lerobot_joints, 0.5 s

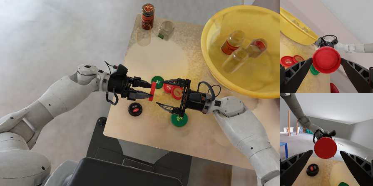R joints -63 -42 34 -80 47 -34 58, 355 -41 168, 1 100 -1, 98 -1 18, 82. L joints 70 -48 -45 -82 -63 20 -61, 354 8 171, 1 -100 -1, -74 -1 67, 73. Camera 103 -9 860, 32 7 -94, 22 -98 0
{"right_j1.pos": -62.9, "right_j2.pos": -41.6, "right_j3.pos": 33.5, "right_j4.pos": -79.8, "right_j5.pos": 47.4, "right_j6.pos": -34.2, "right_j7.pos": 58.3, "right_grip.pos": 99, "left_j1.pos": 70.1, "left_j2.pos": -48.2, "left_j3.pos": -45.4, "left_j4.pos": -82.5, "left_j5.pos": -63.5, "left_j6.pos": 20.2, "left_j7.pos": -61.3, "left_grip.pos": 89}

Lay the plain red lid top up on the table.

{"right_j1.pos": -62.1, "right_j2.pos": -44.9, "right_j3.pos": 32.5, "right_j4.pos": -80.8, "right_j5.pos": 44.4, "right_j6.pos": -32.2, "right_j7.pos": 55.3, "right_grip.pos": 97, "left_j1.pos": 70.1, "left_j2.pos": -48.2, "left_j3.pos": -45.5, "left_j4.pos": -82.5, "left_j5.pos": -63.5, "left_j6.pos": 20.2, "left_j7.pos": -61.3, "left_grip.pos": 75}
